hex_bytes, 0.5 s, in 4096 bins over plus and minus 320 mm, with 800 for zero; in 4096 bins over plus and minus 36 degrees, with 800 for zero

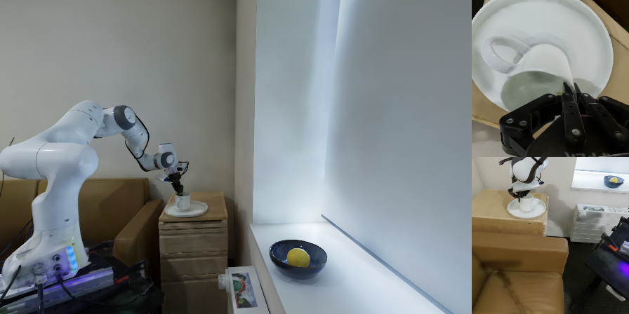R -347 435 1427, 20 97 16, -60 -1 80, 8. Camera 713, 0 13 99, 100 -1 0

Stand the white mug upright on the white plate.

87280E7D37DC8657E7796
